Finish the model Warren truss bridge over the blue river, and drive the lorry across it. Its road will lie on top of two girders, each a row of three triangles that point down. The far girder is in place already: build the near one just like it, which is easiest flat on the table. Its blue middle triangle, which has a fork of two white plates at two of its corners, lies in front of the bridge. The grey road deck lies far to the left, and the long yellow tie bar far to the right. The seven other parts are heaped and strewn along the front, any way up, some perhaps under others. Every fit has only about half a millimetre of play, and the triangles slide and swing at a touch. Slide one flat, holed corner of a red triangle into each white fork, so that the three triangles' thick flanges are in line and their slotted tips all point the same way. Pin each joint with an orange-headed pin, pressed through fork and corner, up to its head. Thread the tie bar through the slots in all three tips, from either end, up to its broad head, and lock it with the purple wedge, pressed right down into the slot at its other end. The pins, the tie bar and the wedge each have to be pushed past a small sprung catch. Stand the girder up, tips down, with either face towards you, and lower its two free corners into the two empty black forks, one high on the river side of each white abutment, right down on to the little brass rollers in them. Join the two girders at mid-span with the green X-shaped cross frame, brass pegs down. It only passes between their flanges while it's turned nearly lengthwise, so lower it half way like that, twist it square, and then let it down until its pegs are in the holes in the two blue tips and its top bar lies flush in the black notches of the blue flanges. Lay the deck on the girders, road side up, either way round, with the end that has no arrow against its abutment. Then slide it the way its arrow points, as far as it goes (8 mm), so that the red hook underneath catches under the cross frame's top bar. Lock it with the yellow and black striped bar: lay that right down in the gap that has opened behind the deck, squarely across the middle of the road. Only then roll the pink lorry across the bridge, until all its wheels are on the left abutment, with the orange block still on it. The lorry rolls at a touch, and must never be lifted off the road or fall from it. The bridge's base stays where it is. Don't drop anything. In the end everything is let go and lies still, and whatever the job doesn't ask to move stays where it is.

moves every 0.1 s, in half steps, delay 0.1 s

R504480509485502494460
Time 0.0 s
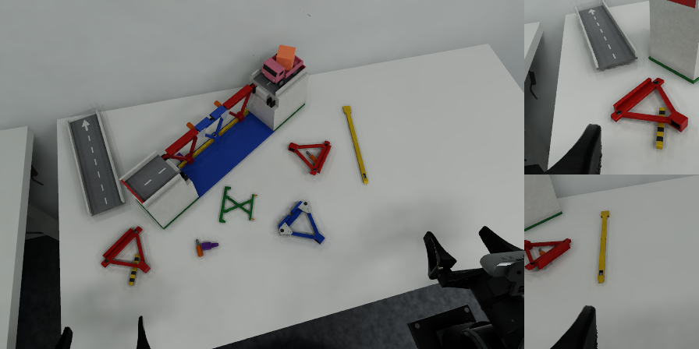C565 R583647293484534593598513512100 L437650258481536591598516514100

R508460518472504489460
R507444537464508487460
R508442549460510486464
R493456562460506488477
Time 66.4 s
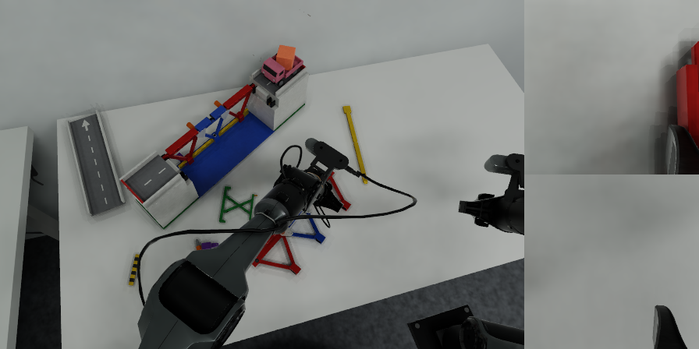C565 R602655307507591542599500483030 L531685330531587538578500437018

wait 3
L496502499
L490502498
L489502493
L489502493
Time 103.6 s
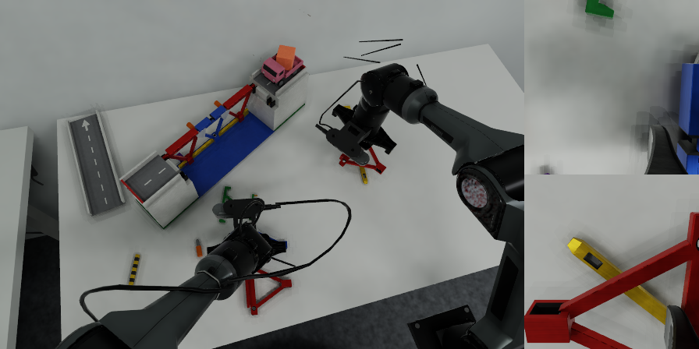C565 R551673349500600498427501568018 L491684294498597525600500507037

hold
hold
L500500500500502500472
L500500500500502500472
L500500500500502500485
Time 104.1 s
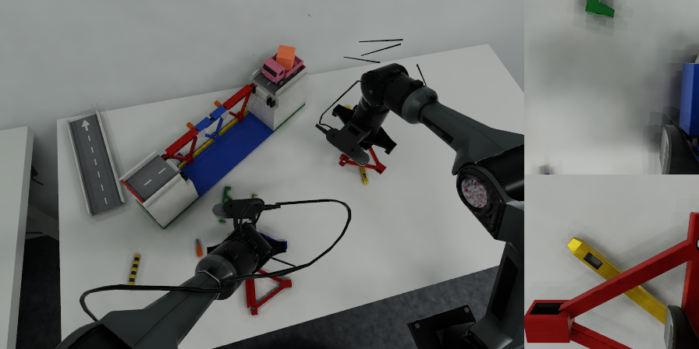C565 R551673349500600498427501568018 L491684294498597525600500507021

L500500500500500500492
L500500500500500500492
L500500500500500500492
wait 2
L515498508500514500490
L530496513500528500490
L542496521500540500490
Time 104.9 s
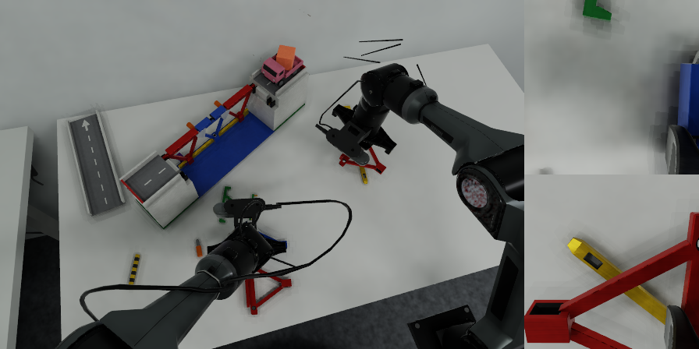C565 R551673349500600498427501568018 L492684295499597525600501501018

L548498522498544500490
L548498522498544500490
L549498520498544500490
L545498519498542500490
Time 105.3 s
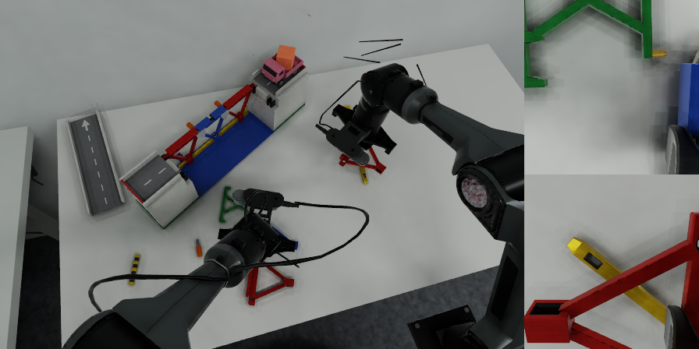C565 R551673349500600498427501568018 L498684299505597524598501479018

L543498519498542500490
L542498521498540500490
L539498524498536500490
L539498526498532500490
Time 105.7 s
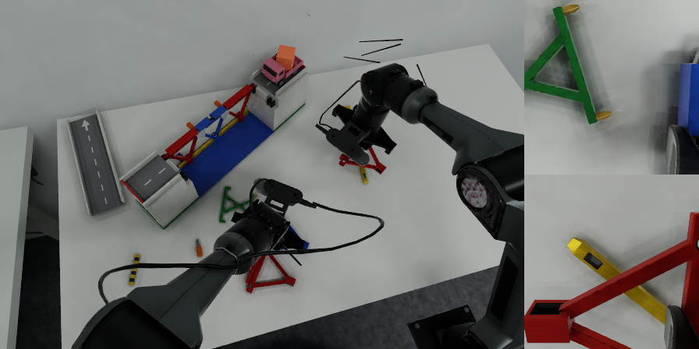C565 R551673349500600498427501568018 L505684304511597522589500454018

L535498523498528500490
L527498515498520500490
L521498514498514500490
L518498513496512499490
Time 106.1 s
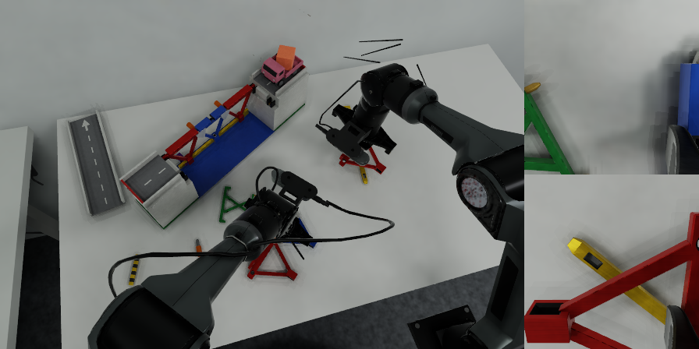C565 R551673349500600498427501568018 L510684308514597521582500443018

L518498513496510499490
L514498510498508500490
L515500508498506500490
L515500508498506500490
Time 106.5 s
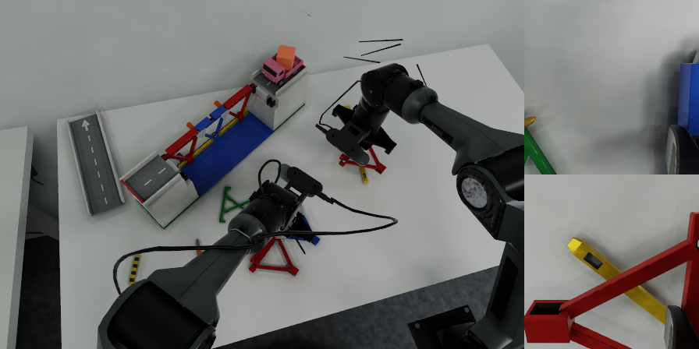C565 R551673349500600498427501568018 L512684310515597520579500439018

L516500510498508500490
L513500507498506500490
L510500502
L506500499
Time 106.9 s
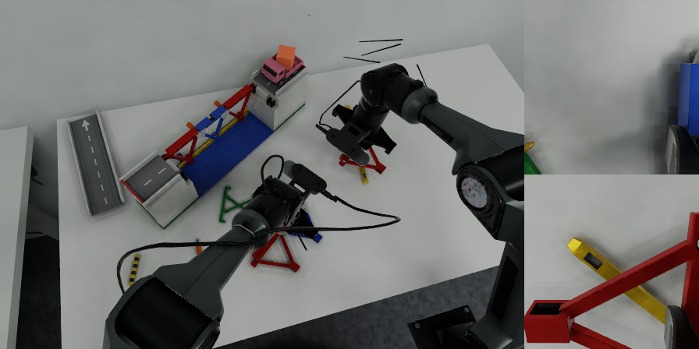C565 R551673349500600498427501568018 L514684312516597520577500436018

L504500499
L504500499
L504500499
L503500497
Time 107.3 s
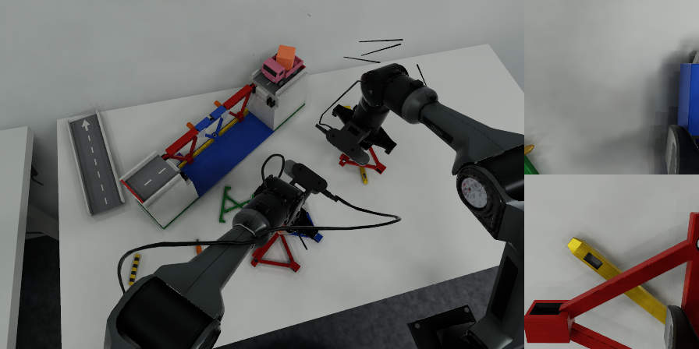C565 R551673349500600498427501568018 L514684312516597519576500436018

hold
hold
L502500499500500500520
L502500499500500500520
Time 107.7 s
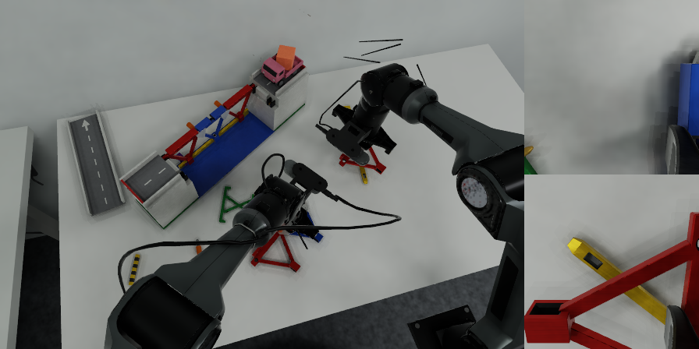C565 R551673349500600498427501568018 L514684312516597519577500436024

L500498498500500500513
L500494500
L500476502
L500458502
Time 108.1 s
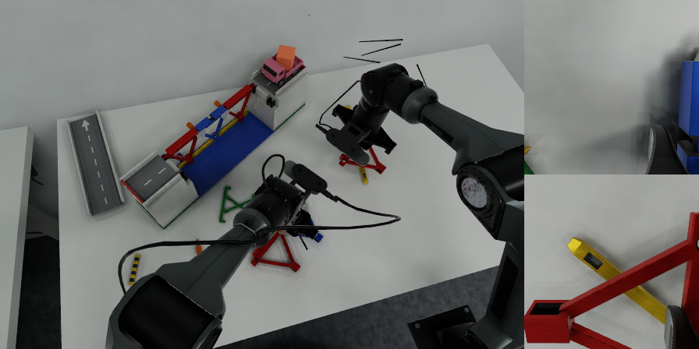C565 R551673349500600498427501568018 L514685312516597518577500436037

L501434502
L503414505
L503402505
L501398502
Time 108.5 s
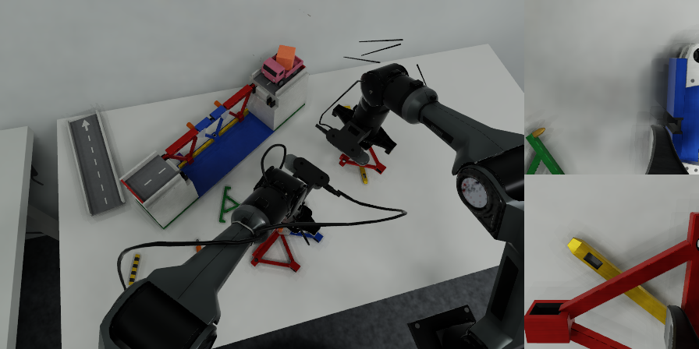C565 R551673349500600498427501568018 L514676312515597517577500436037

L500428502
L500458500
L500480500
L502488500
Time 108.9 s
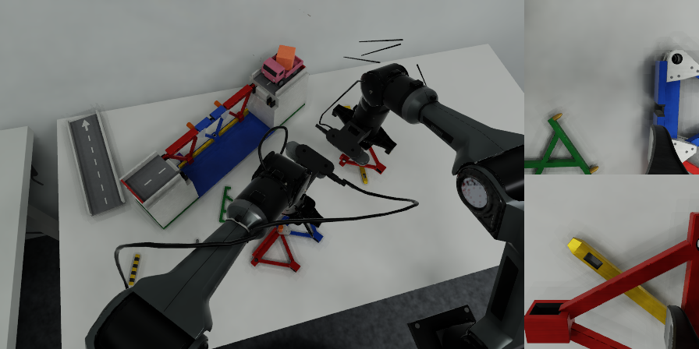C565 R551673349500600498427501568018 L514667312515597518577500436037

L501488502
L501486502
L501488502
L501490502
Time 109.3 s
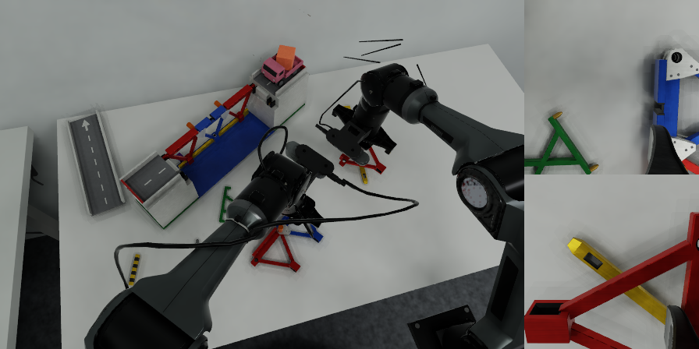C565 R551673349500600498427501568018 L514667312515597518577500436037

L502494500
hold
hold
hold
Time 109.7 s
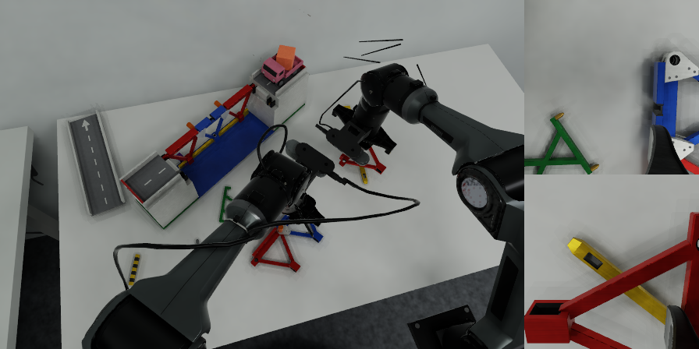C565 R551673349500600498427501568018 L514666312516597519577500436037

hold
R498480500502498500509 L474492487502492500500
R497460497 L448482477504482501500
R495444497504498501500 L429478470504474501500
R497456495 L446488485504480499500
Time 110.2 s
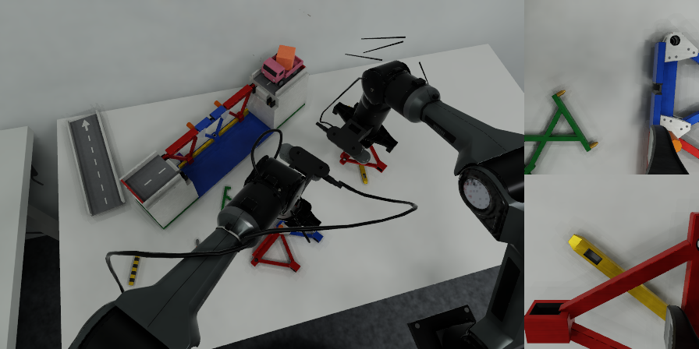C565 R551670349500600499427500568018 L510663308515597519580500440037

R478484480 L442492486506480499500
R462508464500496500500 L433494479506478499500
R448520450 L422490473506474499500
R439530446498496500500 L418490472506472499500
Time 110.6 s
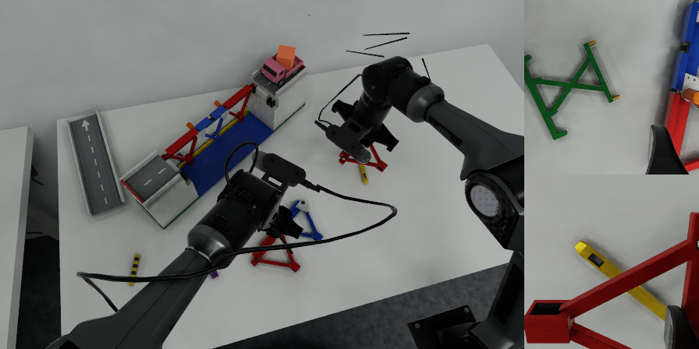C565 R548667346500600499426500567018 L500660304512597523586501450037

R436536449500496500500 L418492472506470499500
R439540448500496500500 L417496469506470499500
R450540459 L417496469506470499500
R461540468500496500500 L417498469506472499500
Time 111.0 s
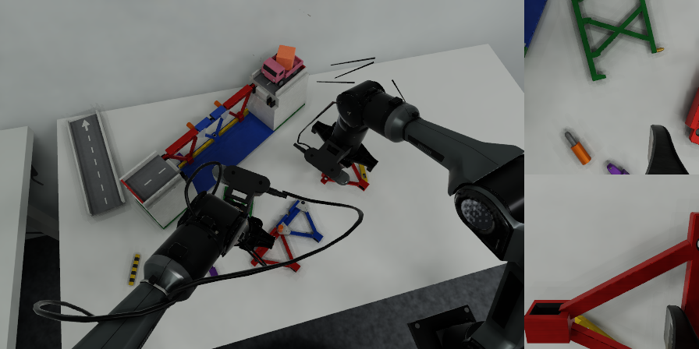C565 R539673337500600497424501565018 L487657297508596527594502465037

R469540476 L417498469506472499500
R480542483 L417500467506472499500
R487542486 L417500467506472501500
R492540492 L418500465506472501500
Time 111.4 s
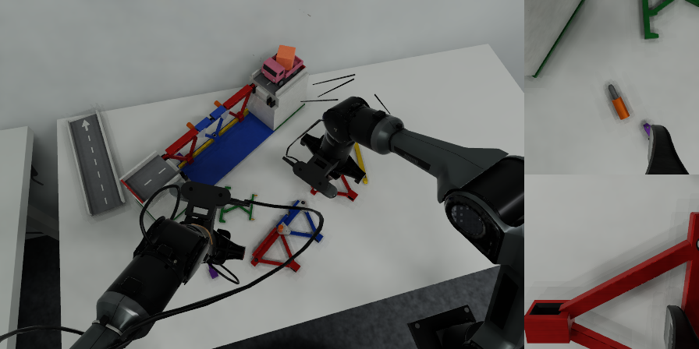C565 R534678333499600498424501565018 L472656290503595531598502483037

R496534493 L416500465506472501500
R498530493 L416502465506472499500
R500526492499498498500 L418504465506472499500
R499520494 L418504465504472499500
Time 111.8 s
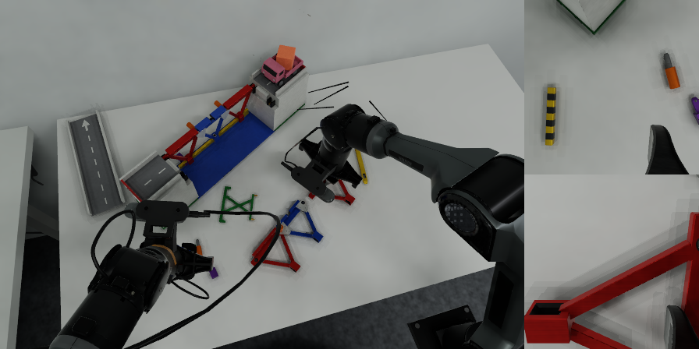C565 R534682333499600498424501565018 L458655283498594534600503499037

R498516493 L418504463504472499500
R498512493 L420506464504472499500
R497510495 L423508462504474499500
R497510495 L425508463504474499500
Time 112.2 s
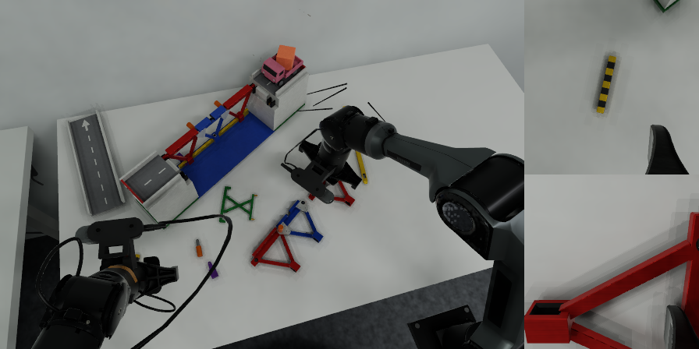C565 R534683333500600497424502565018 L445654277492593535599503516037

R499510496 L425508463504474499500
R499510496 L422508464504474499500
R501506496 L422508464504474499500
R501506496 L428510466504476499500
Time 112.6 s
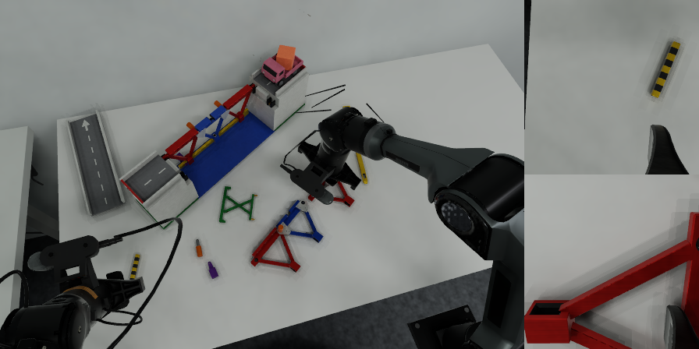C565 R534683333500600497423502564018 L433654271487593535595502530037

R500506498 L450508475504484499500
R500504498 L459510482504486499500
R500504498 L461510484504488499500
R500504498 L463510485504488501500
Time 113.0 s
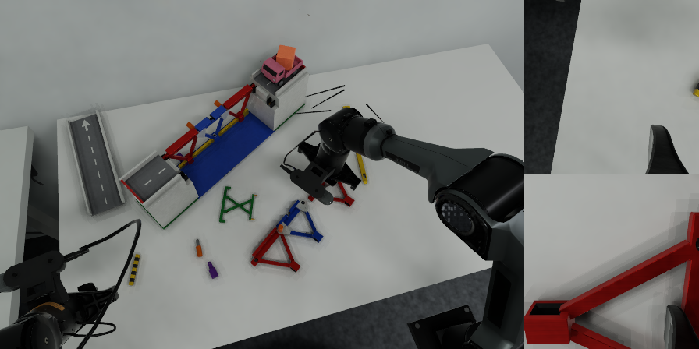C565 R534683333500600497423502564018 L424655266483592535591501541037

R500504498 L468510486502490500500
R500504498 L474508487502490500500
R500504498 L478508490502492499500
R500504498 L482510491502494499500
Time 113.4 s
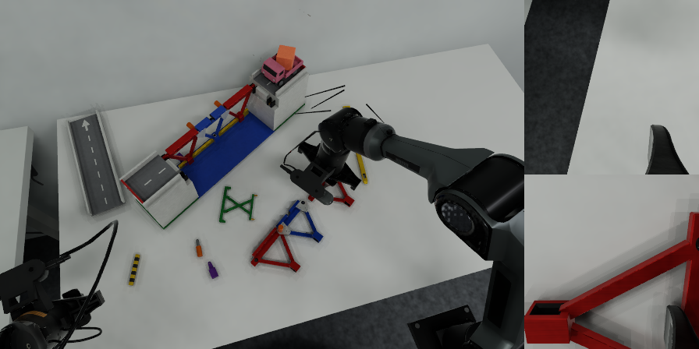C565 R534683333500600498423502564018 L419655263481592535588501547037

R500504498 L481510493
L481510493502494500500
L483510494502494500500
L489510495
